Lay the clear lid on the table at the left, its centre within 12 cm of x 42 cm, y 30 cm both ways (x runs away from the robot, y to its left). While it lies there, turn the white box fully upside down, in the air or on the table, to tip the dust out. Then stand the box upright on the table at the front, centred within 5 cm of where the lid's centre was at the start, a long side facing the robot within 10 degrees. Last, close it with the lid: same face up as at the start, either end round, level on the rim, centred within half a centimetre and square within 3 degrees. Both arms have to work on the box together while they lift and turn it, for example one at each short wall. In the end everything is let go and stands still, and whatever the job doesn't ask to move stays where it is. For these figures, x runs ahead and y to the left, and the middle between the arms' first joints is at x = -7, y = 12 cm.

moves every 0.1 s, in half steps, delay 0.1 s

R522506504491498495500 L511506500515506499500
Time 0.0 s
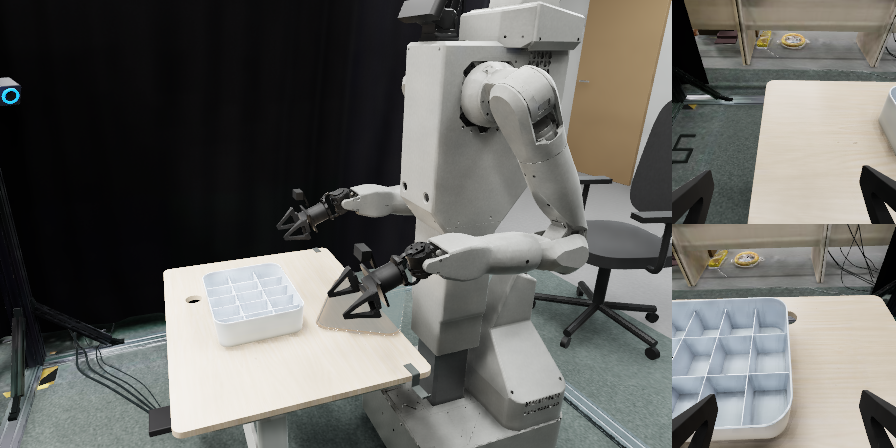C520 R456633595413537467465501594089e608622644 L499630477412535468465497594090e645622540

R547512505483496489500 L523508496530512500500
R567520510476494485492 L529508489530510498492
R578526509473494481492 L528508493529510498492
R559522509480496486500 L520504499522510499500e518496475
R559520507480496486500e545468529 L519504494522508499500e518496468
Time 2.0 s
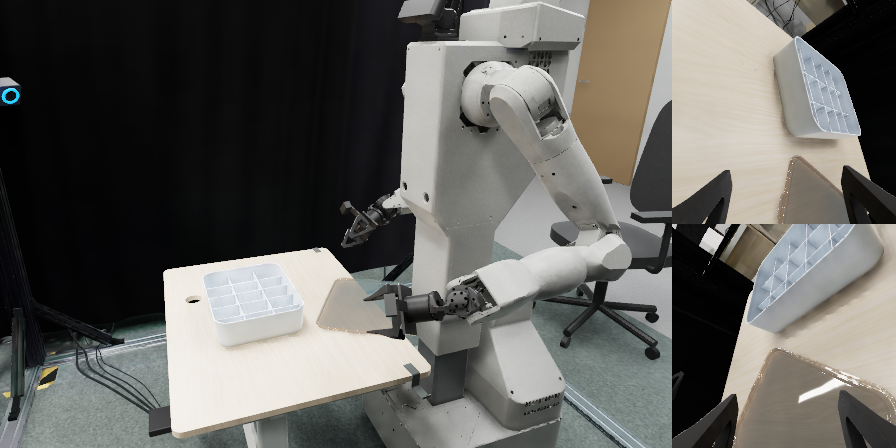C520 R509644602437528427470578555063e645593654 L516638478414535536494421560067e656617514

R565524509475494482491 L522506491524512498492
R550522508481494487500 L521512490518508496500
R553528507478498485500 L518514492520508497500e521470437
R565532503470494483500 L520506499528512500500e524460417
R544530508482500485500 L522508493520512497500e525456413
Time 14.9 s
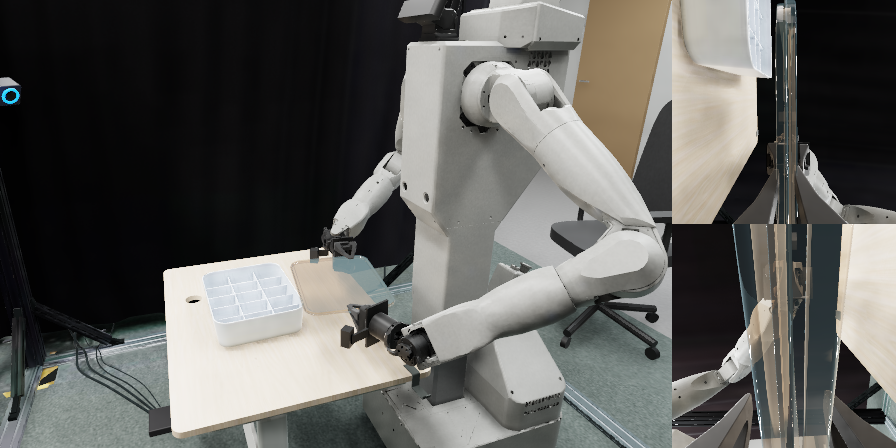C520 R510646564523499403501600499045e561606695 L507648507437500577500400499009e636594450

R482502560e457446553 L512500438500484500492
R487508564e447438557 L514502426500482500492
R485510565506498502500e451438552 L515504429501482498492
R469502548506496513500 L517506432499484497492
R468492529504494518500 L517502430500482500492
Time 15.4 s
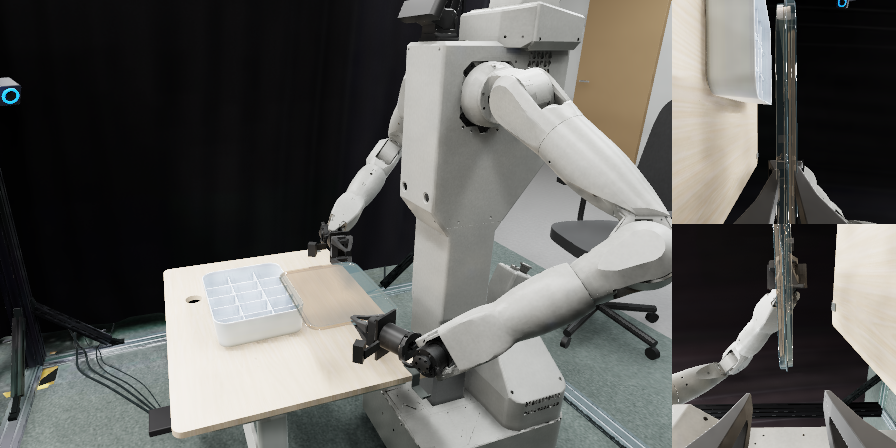C520 R507647577524500403500600500045e554596705 L509648491426499568500400499009e640588448

R477492517503494520500e456470516 L516502427500480500492
R478492513503492522500e452470514 L516504427501482498492
R474492512506490525500 L518506428501482498492
R463484508503492527500 L516502427498482499492e526488505
R473486505502490524500 L514504426498480499492e526496510
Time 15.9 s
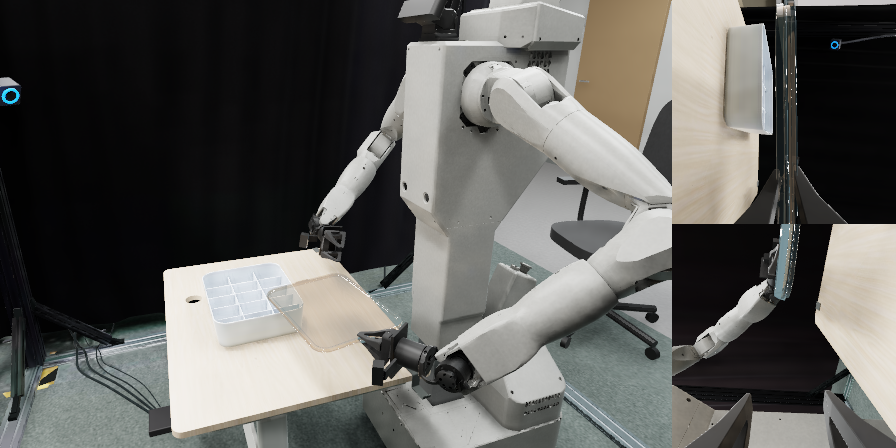C520 R501645581530507405482598502045e545590708 L512647472416499554500400499009e645582445

R478490503504490525500 L519514430501480498492
R478490501504490525500e463480503 L521522442503482497492
R477488500501490526500e461478503 L518530439503484499492
R470486502502490529500 L511534434500482500492e512534532
R470484500504492525500 L505534444500484500492e510542538
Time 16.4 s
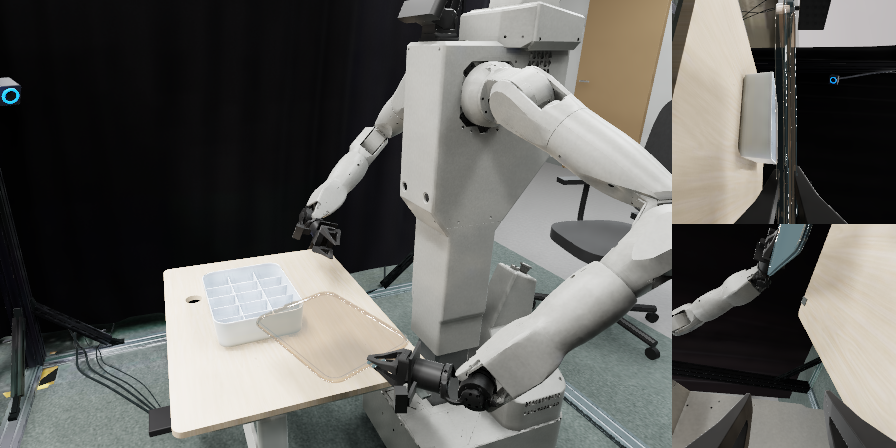C520 R497643581537516408462593501045e537587708 L515651454408500540499400500009e648582447

R477486500502490524500 L506550472504490501492
R478488501503488527500 L508574495503496499492
R477490500502490524500 L499570491501494498492
R477488498502492524500 L491554495e477554539
R479492499502492524500 L489544502e475552538
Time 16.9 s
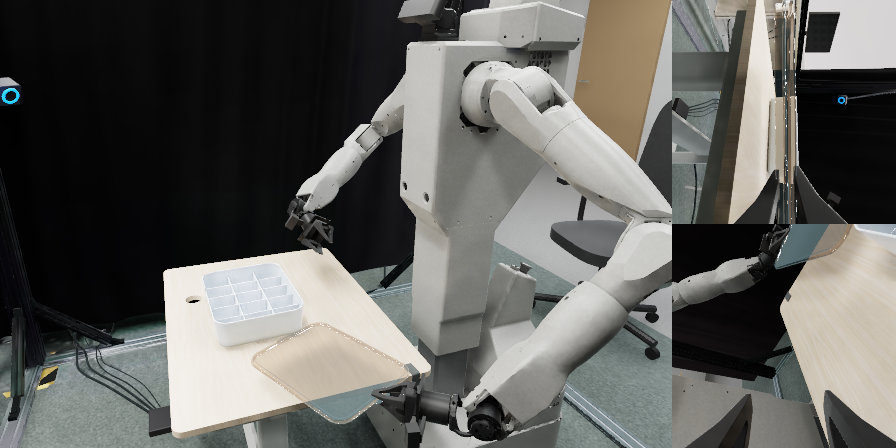C520 R491640581540527412444583499045e532584708 L517665447405502532498400500009e647592455

R483492500503490522500 L490544505
R485494499502494513500 L495532509
R482492498501494515500 L495524507
R484496498501492520500 L494520504
R482496498501492520500 L493520502
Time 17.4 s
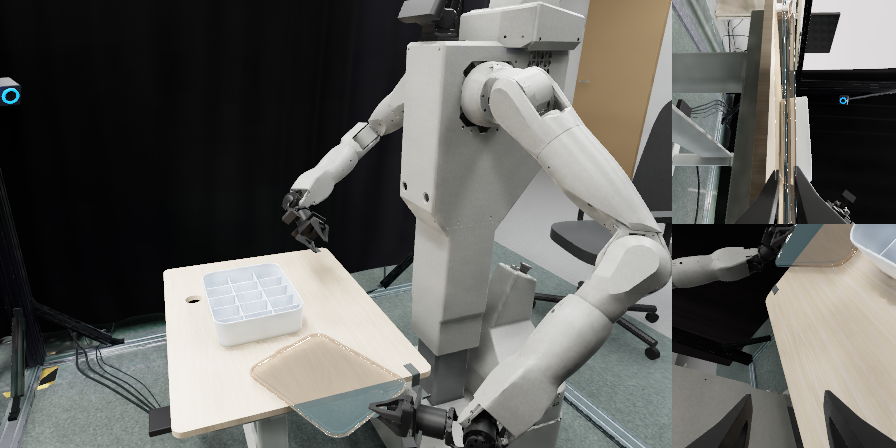C520 R487640581541535416431573497045e529583707 L516674447405501532499400500009e643600460

R484492496501494515500 L494516504
R484494496501494515500 L497514509
R486498497502494518500 L497512508
R484498496502492518500 L498510506
R484496496500492517500 L498512506
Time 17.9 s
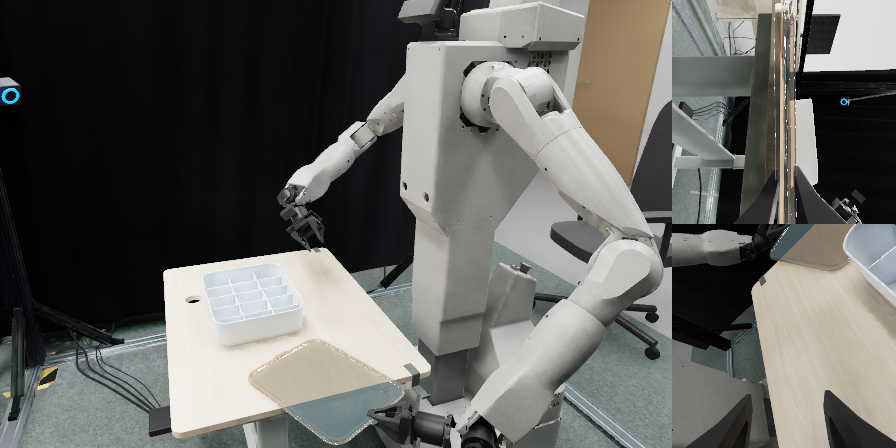C520 R484639580541543419422562494045e526583706 L515677447405500531500400500009e640602462

R486496497500496513500 L498510506
R492496499500498506500 L498508506
L500508506
L500506506
L500506506
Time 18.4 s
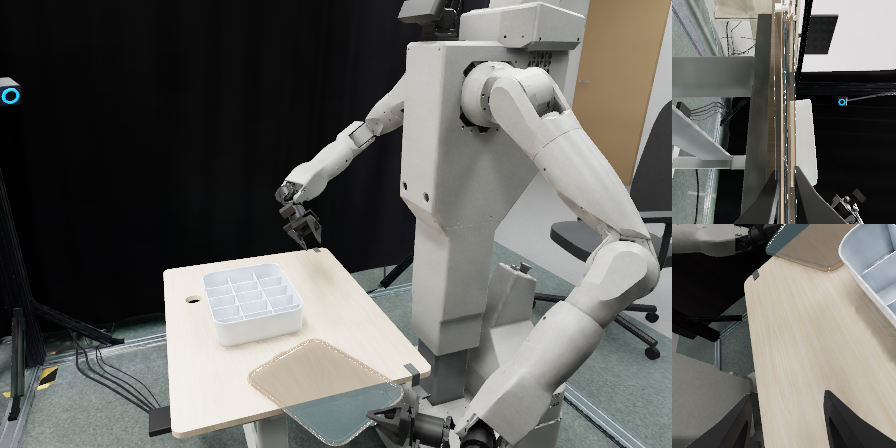C520 R482638580540546421418557492045e524582706 L515678446405499531501400499009e639603462

L502508507
L500506506
L501506504
L502504505
L501504503
hold
R487502495501494515500 L502504501500500500537
R473504492502488529500 L502506501500500500537
R462500486503486533496 L500506500500500500528
